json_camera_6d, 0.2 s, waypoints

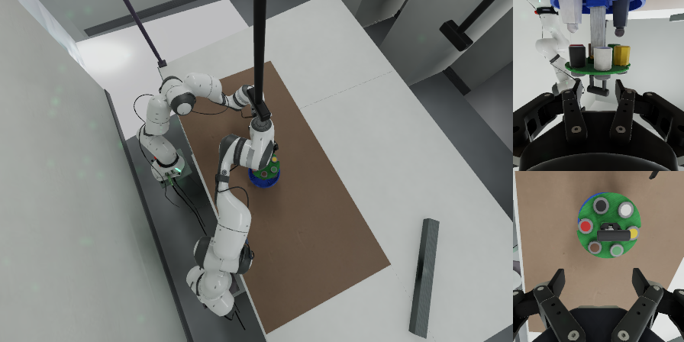R 33 -52 1112, 4 31 95, 83 -55 14, 87. L 31 -176 1341, 11 94 -31, 99 -10 3, 51. Camera 1453, 0 -31 -95
{"right": {"position": [0.033, -0.052, 1.112], "rotation": [-0.563, -0.777, 0.281, 0.825, -0.546, 0.144], "gripper": 0.087}, "left": {"position": [0.031, -0.176, 1.341], "rotation": [0.001, 0.312, 0.950, 0.994, -0.100, 0.032], "gripper": 0.051}}

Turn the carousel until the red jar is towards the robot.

{"right": {"position": [0.028, -0.046, 1.112], "rotation": [-0.564, -0.784, 0.261, 0.826, -0.541, 0.161], "gripper": 0.087}, "left": {"position": [0.031, -0.176, 1.341], "rotation": [0.001, 0.312, 0.950, 0.994, -0.100, 0.032], "gripper": 0.050}}
